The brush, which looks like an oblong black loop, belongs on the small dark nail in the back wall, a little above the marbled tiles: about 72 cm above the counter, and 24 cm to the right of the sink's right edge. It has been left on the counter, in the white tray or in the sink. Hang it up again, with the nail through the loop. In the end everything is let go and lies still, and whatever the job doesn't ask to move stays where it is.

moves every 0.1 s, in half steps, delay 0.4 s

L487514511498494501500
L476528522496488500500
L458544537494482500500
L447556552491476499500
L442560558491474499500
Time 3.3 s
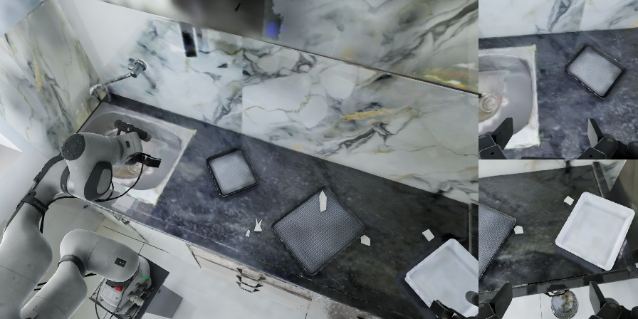C559 R652736266524587544588499453090e569692138 L422735388525586544589497454089e369690245

L439564561489472500500
L438566563490470502500
L440564563490470502500
L438564563491470503500
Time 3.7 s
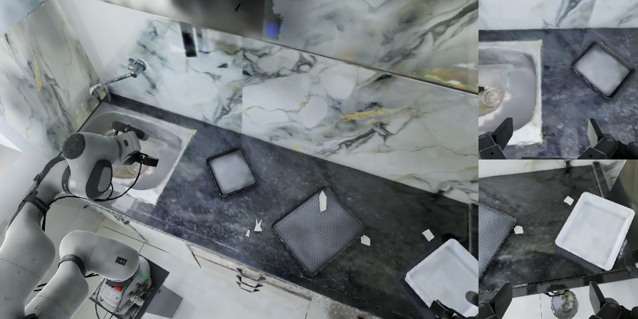C559 R652736266524587544588499453090e569692138 L416741392522588543592495462089e373687247

L438566563490470502500
L440562563490472502500
L438562563490470502500
L435560567489470504500
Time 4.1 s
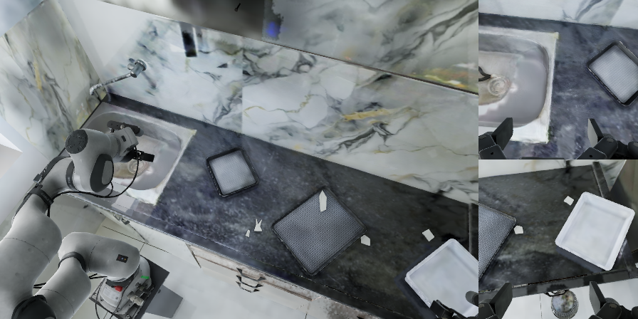C559 R652736266524587544588499453090e569692138 L407751399518590541596493474089e378680254

L438556568489472504500
L436558570489472504500
L435560573490470502500
L435560571491472503500
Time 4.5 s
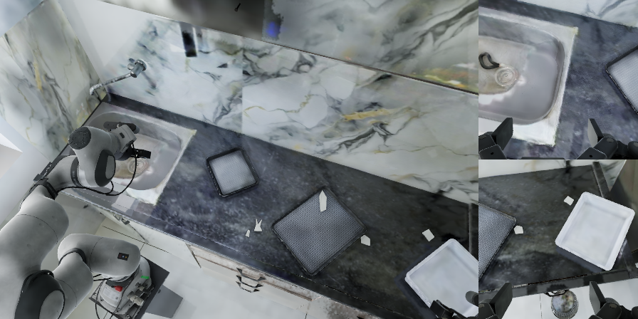C559 R652736266524587544588499453090e569692138 L399760405513591539599492487089e383672265

L435562571491472503500
L433562572489472504500
L436560570491472503500
L433562574491472503500
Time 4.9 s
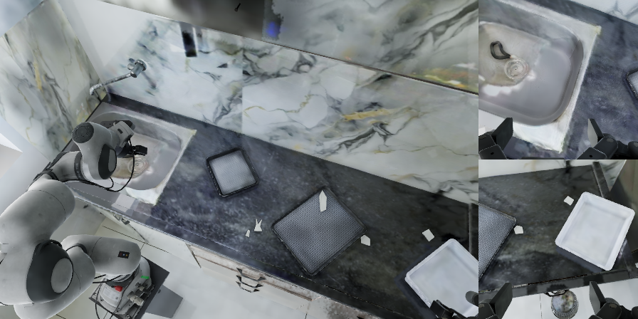C559 R652736266524587544588499453090e569692138 L391769412508593535600491500089e386666278

L433564574491470503500
L435562571491472503500
L433564574491472503500
L433564574491472503500
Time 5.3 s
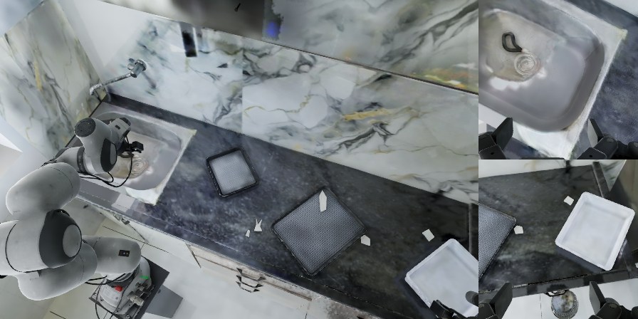C559 R652736266524587544588499453090e569692138 L383778419504595531599492513089e388663294

L435564573491472503500
L433566574491472503500
L434566575491472503500
L435564573492472503500
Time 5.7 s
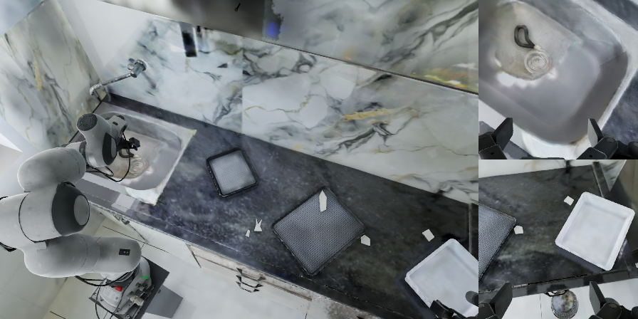C559 R652736266524587544588499453090e569692138 L375786426500596526596493526089e388662309

L436568575492472503500
L438570574492474503500
L442570573494476500500
L443572572494476500500
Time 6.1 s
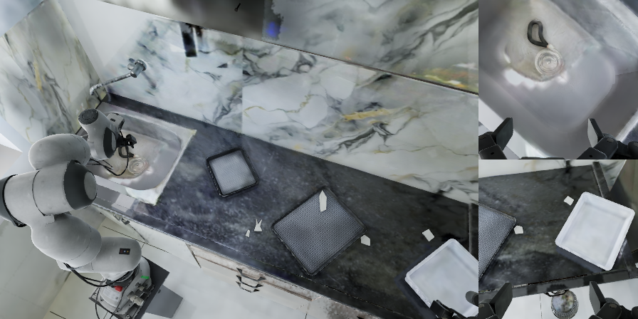C559 R652736266524587544588499453090e569692138 L366795433496598521592495539089e388665324

L446576573496478500500
L449574570496480500500
L453578570496482500500
L455582570496482500500
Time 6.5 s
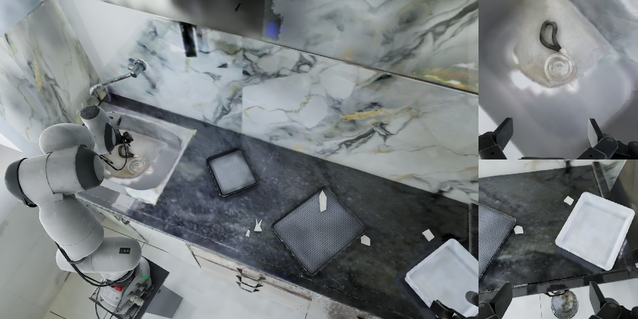C559 R652736266524587544588499453090e569692138 L358805440494598516588498548089e387670338

L459580568497484499500
L462584570497486499500
L464586571500488500500
L468584569500490500500
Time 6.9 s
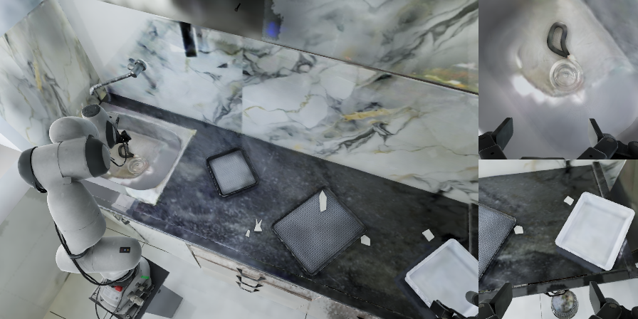C559 R652736266524587544588499453090e569692138 L352815446492599513584499555089e385678351

L472588570502492499500
L475590571503494497500
L477588570503494497500
L475590571504496499500
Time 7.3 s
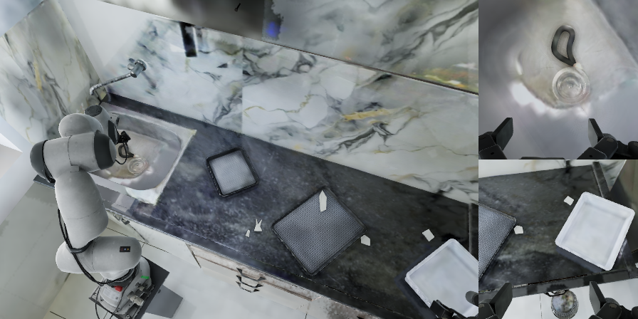C559 R652736266524587544588499453090e569692138 L346827452491599510581501558089e384687361

L473592572
L475588571506498498500
L476590573506498498500
L476590573506498498500
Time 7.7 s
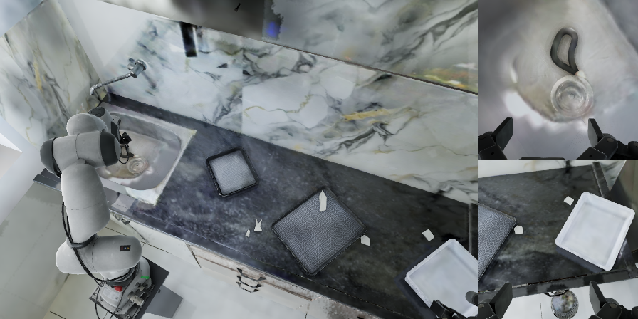C559 R652736266524587544588499453090e569692138 L343839458491599509580502560089e381698370

L477586570506498498500
L484566559506498498500
L486558554505498496500
L488548549505498496500
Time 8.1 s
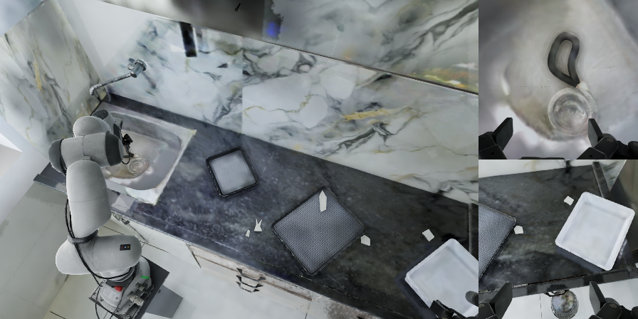C559 R652736266524587544588499453090e569692138 L339851464490599508580503560089e379710376

L489542547505498496500
L492536541502498495500
L494532536
L497528531
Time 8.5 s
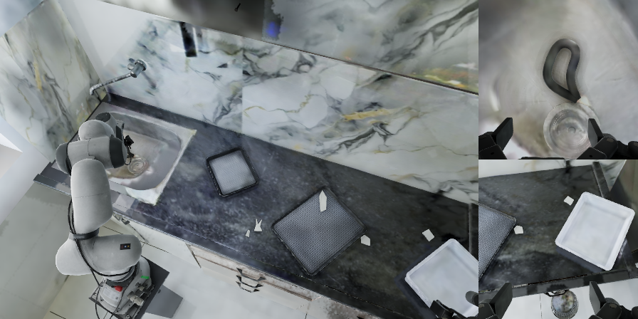C559 R652736266524587544588499453090e569692138 L337860469490599510580502560089e377720380

L498524529
L499522526
L499522526
L500520523
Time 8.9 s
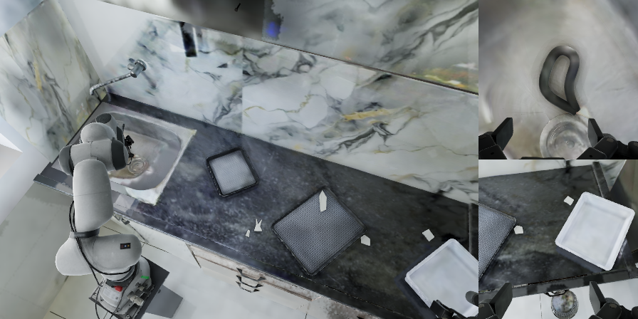C559 R652736266524587544588499453090e569692138 L335865473490599510580502560089e376726381

L501516521
L504512518
L504506516
L506504515
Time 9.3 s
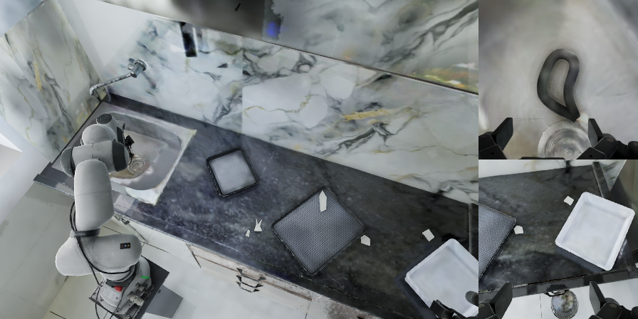C559 R652736266524587544588499453090e569692138 L334867474490599510580502560089e375729382

L505502513500498496500
L505502513
L503504509
L503504508
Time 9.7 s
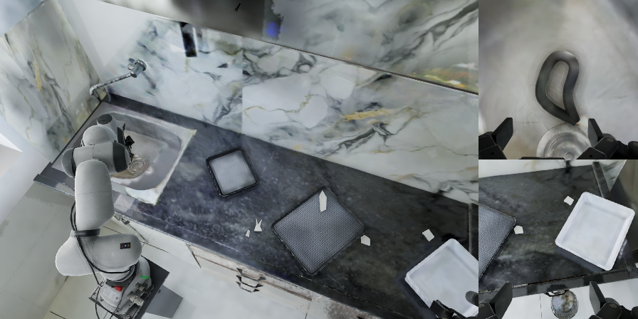C559 R652736266524587544588499453090e569692138 L334868475490599510580502559089e375731382

L501504504
hold
hold
hold
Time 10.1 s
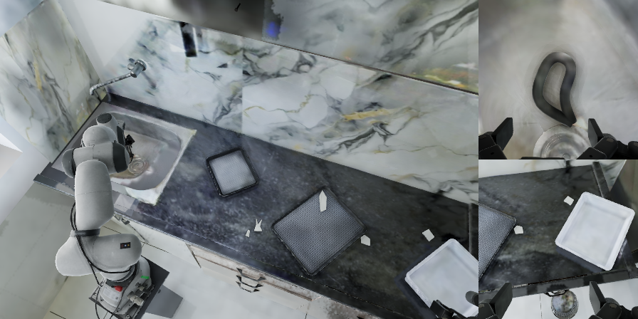C559 R652736266524587544588499453090e569692138 L335868476491599511580501560089e374732382

hold
hold
L488518509
L478536517
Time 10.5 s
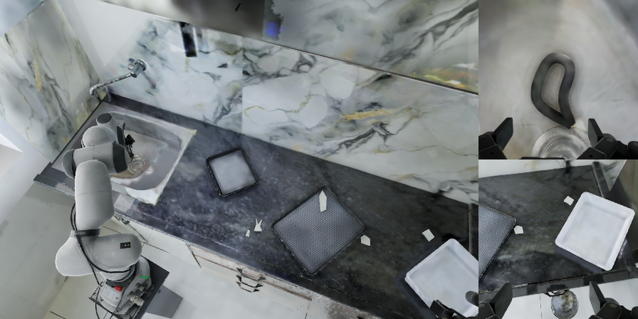C559 R652736266524587544588499453090e569692138 L335869477492599511580500560089e374734382

L472546523500502500500
L476554522
L482554520
L489546517
L495532515
L497524514
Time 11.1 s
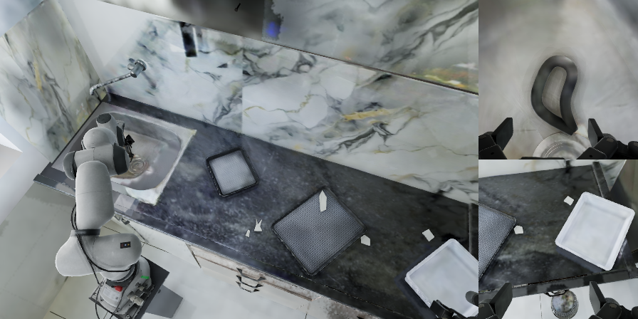C559 R652736266524587544588499453090e569692138 L332873478492599510579500561089e373739382

L496520512
L495520510
L495516508
L496516508
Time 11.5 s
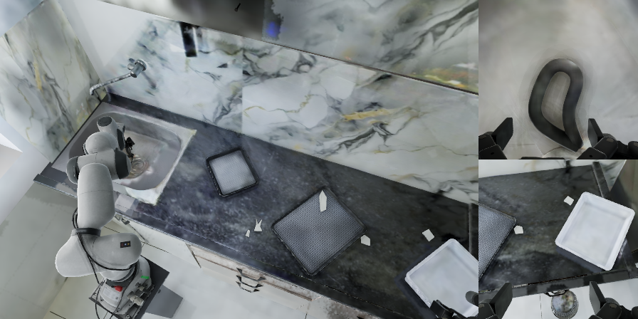C559 R652736266524587544588499453090e569692138 L331879479492599510580500561089e372746382

L496516508
L496514508
L498512507
L498510505502502499460
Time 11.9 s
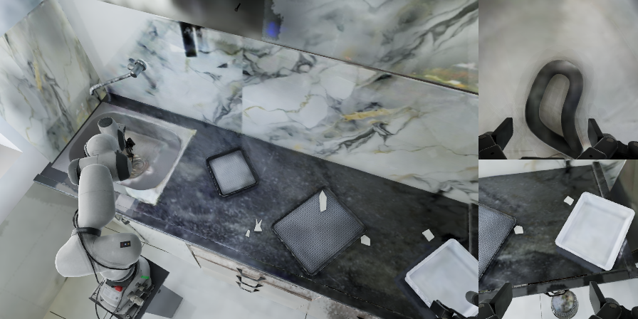C559 R652736266524587544588499453090e569692138 L331881479492599510580500560089e371750382

L498506505502502499460
L498504505502502499460
L498502505501502502460
L500500504501502502460
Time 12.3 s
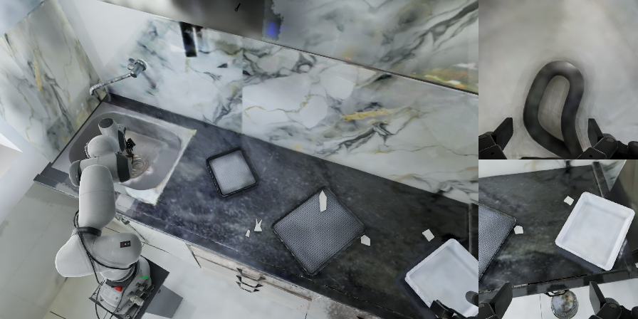C559 R652736266524587544588499453090e569692138 L331883480492599510580500560087e371752381

L499502503501502502460
L501502502501502502460
L500502500501502502460
hold
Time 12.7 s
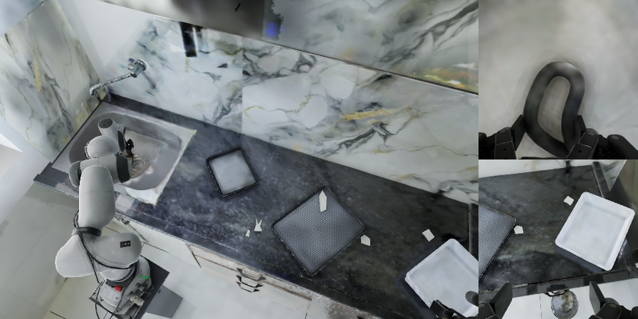C559 R652736266524587544588499453090e569692138 L331883480492599511580500560064e371752381

hold
hold
hold
hold
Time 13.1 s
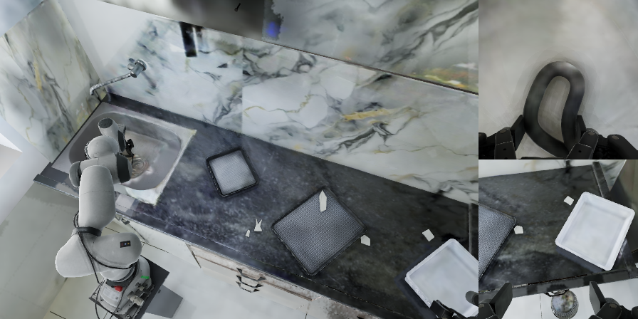C559 R652736266524587544588499453090e569692138 L331883480492599511580500560064e371753381

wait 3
L498476501
L497452499
L501406491
L506360481
L518330455
L519358448493500498490
L529358423493498498490
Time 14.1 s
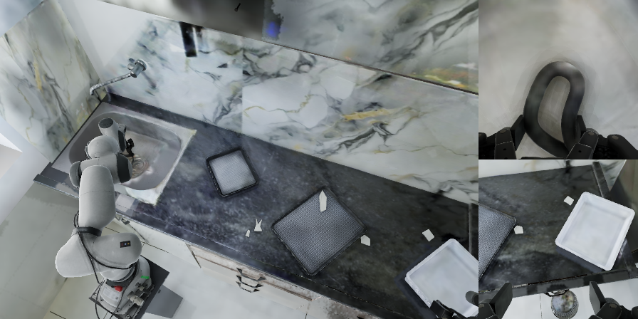C559 R652736266524587544588499453090e569692138 L331881482492599513581499559064e371749381

L539362403493498498490
L531396410494498500490
L537384399494498500490
L542372393
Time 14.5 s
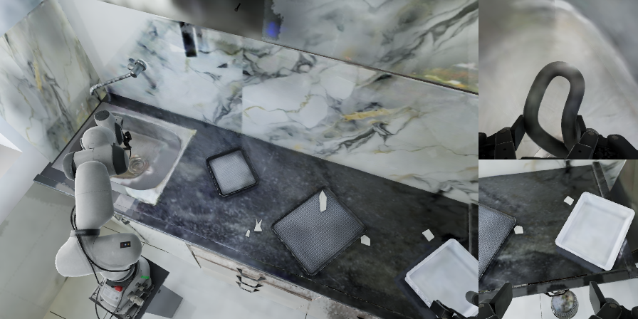C559 R652736266524587544588499453090e569692138 L333863482492599514581499559064e373733381

L532394407
L536378401
L541368397
L531394412
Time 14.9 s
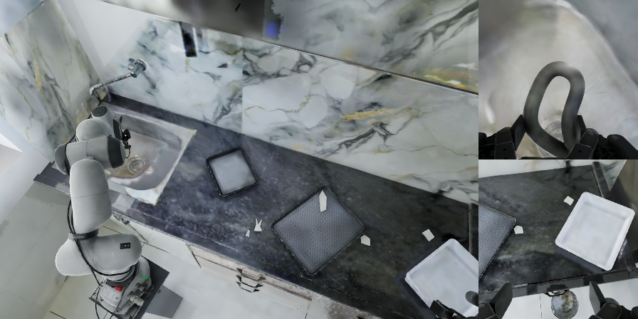C559 R652736266524587544588499453090e569692138 L337850474492599513581499559064e377715378

L538380407
L548370410503498501490
L559352410503498503490
L549380424
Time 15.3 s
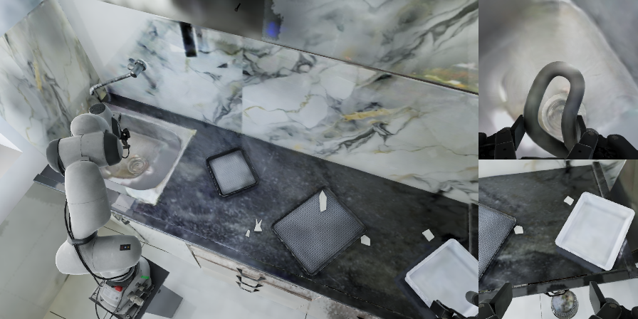C559 R652736266524587544588499453090e569692138 L342836466492599512581500558064e381700371

L561376439508498504490
L570374453512500504490
L582370478518504508490
L592366502523506511490
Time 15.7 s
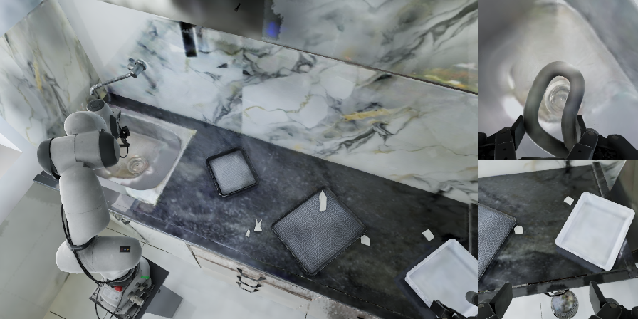C559 R652736266524587544588499453090e569692138 L349820460490598514583500556064e385687361

L597368515528508511490
L597372522529508510490
L596376522531508510490
L593378521531508508490
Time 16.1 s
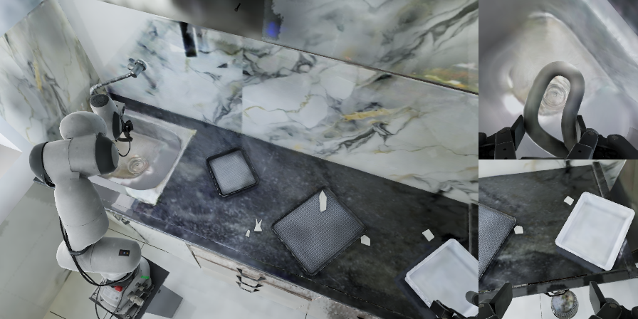C559 R652736266524587544588499453090e569692138 L360803461486596523586500551064e391677351

L592378519532506505490
L590378518532506505490
L591378515534506505490
L590378514533508503490
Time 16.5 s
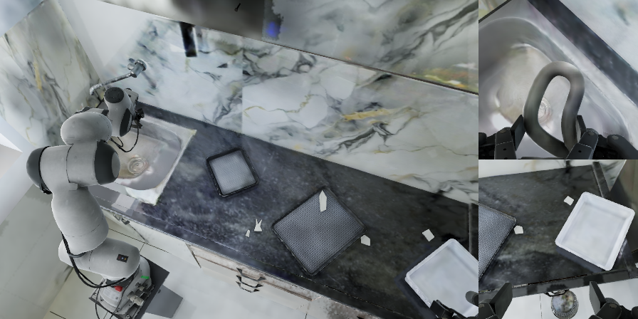C559 R652736266524587544588499453090e569692138 L376785470482590539590499543064e395672342

L592376513534508500490
L590376514534508500490
L590372514534508500490
L591372515534508500490
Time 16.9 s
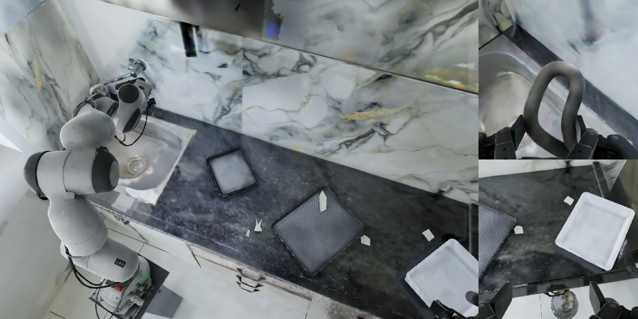C559 R652736266524587544588499453090e569692138 L392768477481581556594498535064e397669336

L590370514535508498490
L590370514535508498490
L590370512537508495490
L591368509537508495490
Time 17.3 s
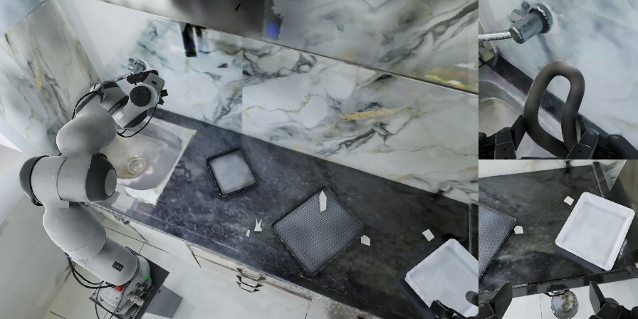C559 R652736266524587544588499453090e569692138 L409751481485570570597495526064e397667331

L593368504536510493490
L594366501536510493490
L595364497536512493490
L593364493536512493490
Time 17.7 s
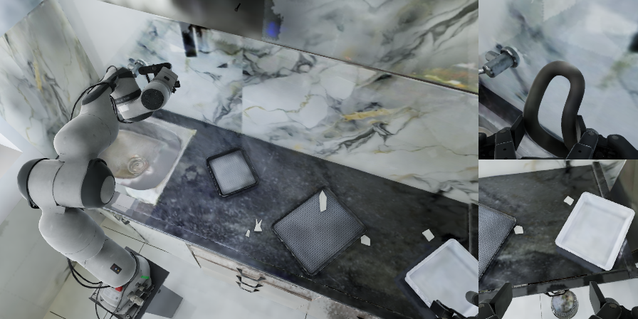C559 R652736266524587544588499453090e569692138 L425734483490556582598493516064e398666327

L591362486535512491490
L589360482535512491490
L587360476537512491490
L586358473537512491490
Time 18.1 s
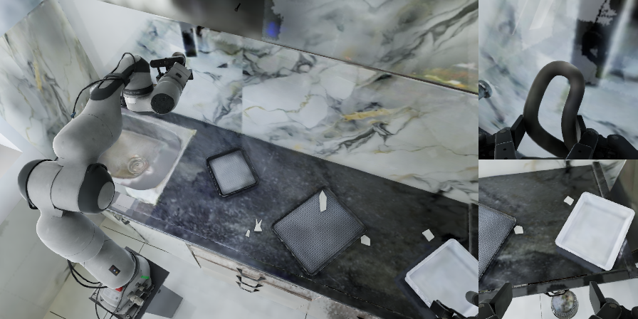C559 R652736266524587544588499453090e569692138 L443716484499541591600492505064e399665325

L585358471536512489490
L585356471536512489490
L585354471536514489490
L586354473536514489490
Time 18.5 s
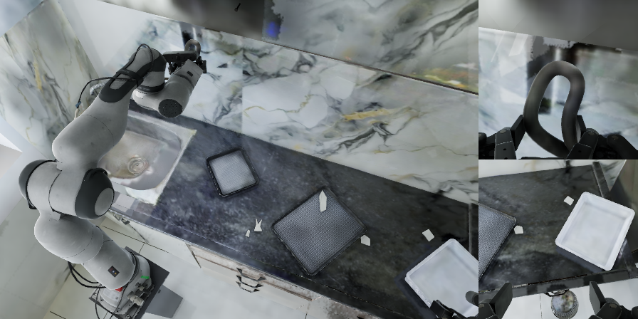C559 R652736266524587544588499453090e569692138 L460699481510526596599492492064e399665323

L587354476536516487490
L590356479534516488490
L582370487532514488490
L574384494527512488490
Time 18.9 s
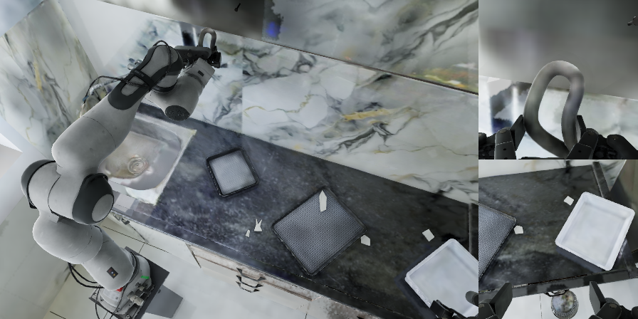C559 R652736266524587544588499453090e569692138 L476681476521509597598493480064e401664322

L555410503521508488490
L537428508517506489490
L517448511511502490490
L504462511507500489490
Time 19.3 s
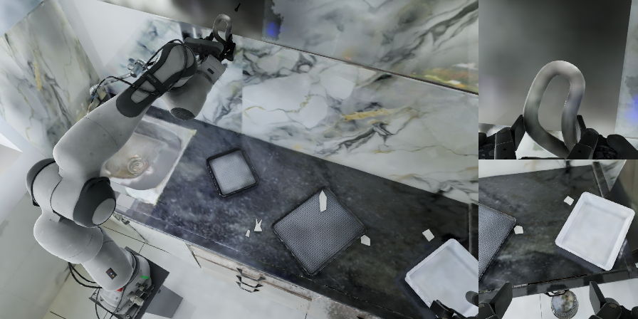C559 R652736266524587544588499453090e569692138 L490664471531495595595496469064e403665322

L495468510505498490490
L492470507505498490490
L491472505503498490490
L489472506503498490490
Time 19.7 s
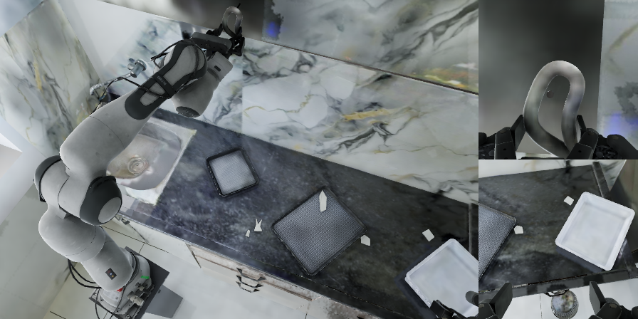C559 R652736266524587544588499453090e569692138 L496659471534489593594497465064e406666324

L489476506503498490490
L491484505502498493490
L493494505
L494500502
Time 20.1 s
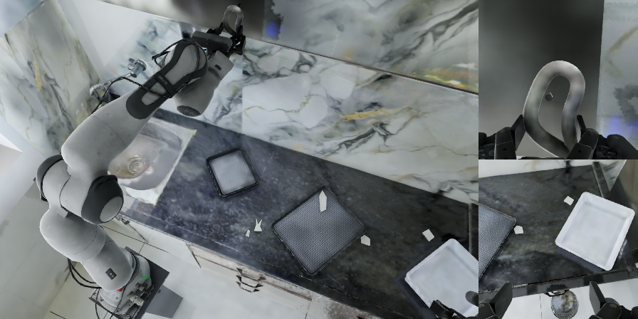C559 R652736266524587544588499453090e569692138 L496658471534488593594495465064e406666324

L496502501
L496502501
hold
hold
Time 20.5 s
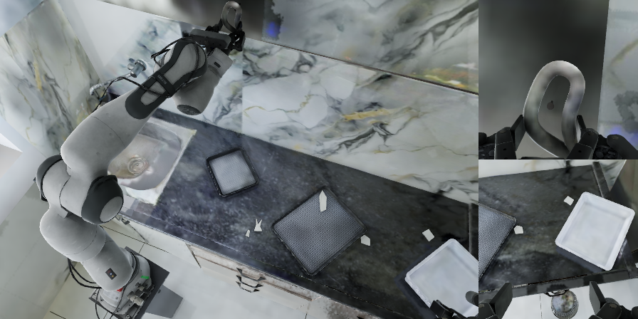C559 R652736266524587544588499453090e569692138 L496655471533486593594493466064e406666324

hold
hold
L503508508
L504512518
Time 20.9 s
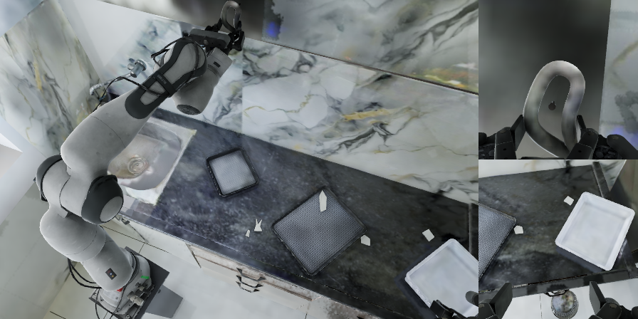C559 R652736266524587544588499453090e569692138 L495655472533486593594493466064e406666325

L509520529499500498490
L512522538
L514522544
L517518547500500496490
L519510546
L520502544
L519496540
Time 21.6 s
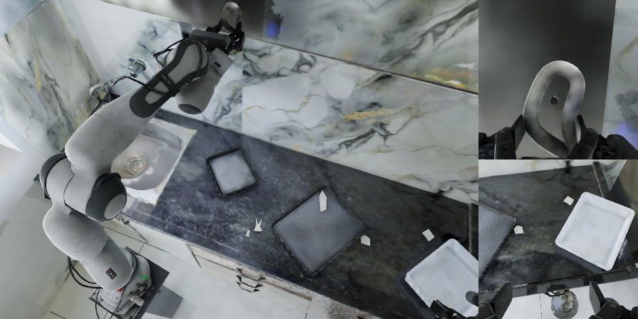C559 R652736266524587544588499453090e569692138 L496659476532487594594492466064e408667327

L520494537
L520494537
L520496537
L519502535
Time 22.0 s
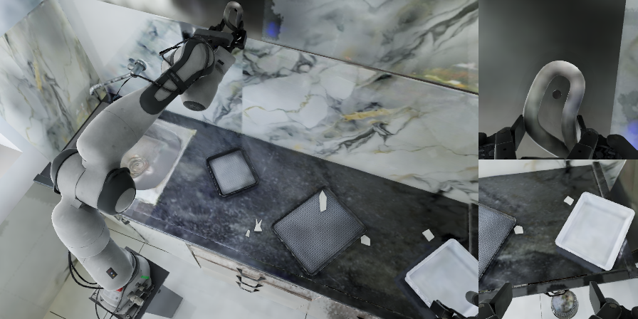C559 R652736266524587544588499453090e569692138 L497661482531486594594491467064e412670332

L519508534496504500490
L517506524496506500490
L514510514496506500490
L511512507495504498490
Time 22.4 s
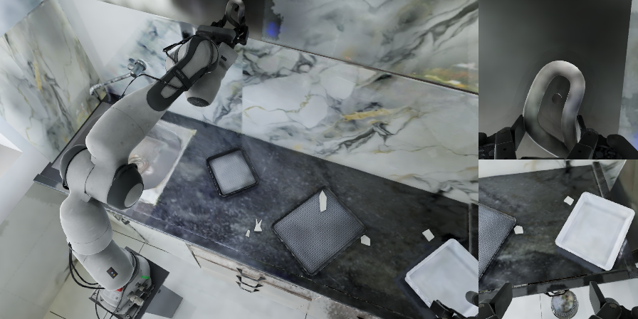C559 R652736266524587544588499453090e569692138 L499661487531484594594492468064e415673337

L507516502496504500490
L506514500496504500490
L506514498
L503516497
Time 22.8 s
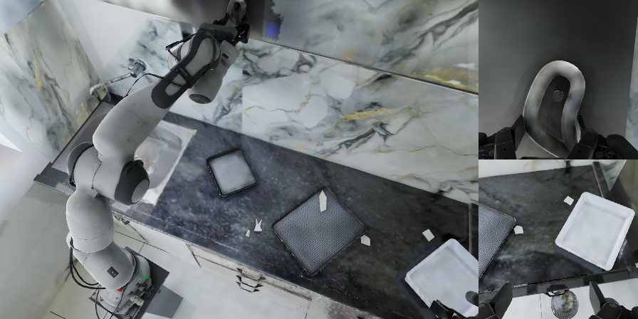C559 R652736266524587544588499453090e569692138 L499663490531485594594491468064e417675340

L503516497
L502514495
L502510495
L502506493
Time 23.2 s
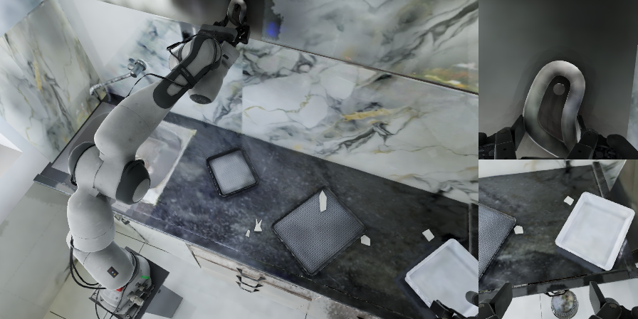C559 R652736266524587544588499453090e569692138 L500665491531485594594491467064e417675340

L502504493
L502504493
L502504493
L502504493
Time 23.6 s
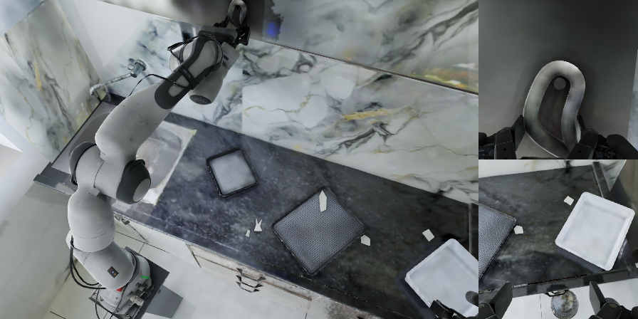C559 R652736266524587544588499453090e569692138 L500666491531486594594491467064e417675341

L500504494
L500502494
L498502494
L498500494
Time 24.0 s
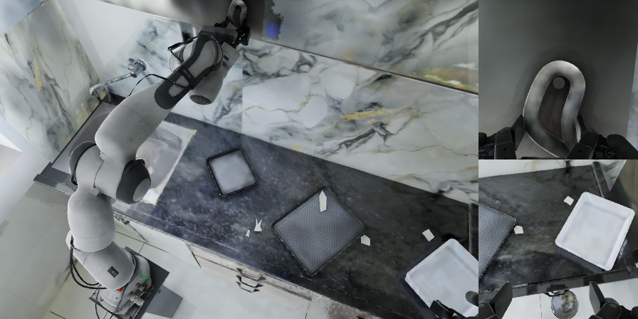C559 R652736266524587544588499453090e569692138 L500666491532486594594490467064e417675341

L496500495
L496498495
L496498495
L499498496
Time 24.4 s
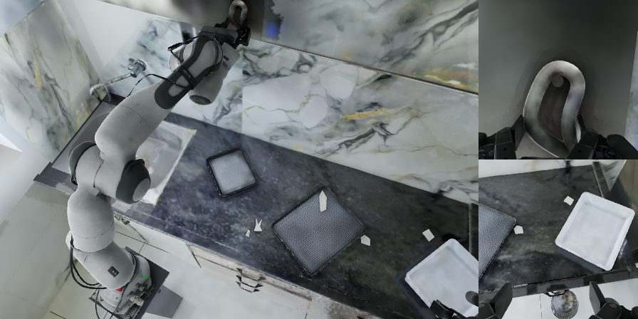C559 R652736266524587544588499453090e569692138 L501667491532486594594490466064e417675341

hold
hold
hold
hold
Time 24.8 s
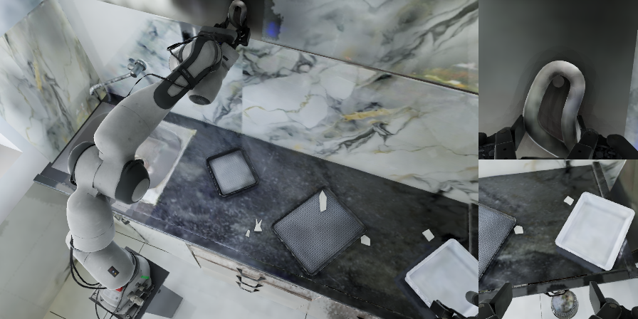C559 R652736266524587544588499453090e569692138 L500666490532487594594490466064e417675340

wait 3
L500500500500500500526
L500498500500500500526
L499498498500500500526
L499498498500500500520
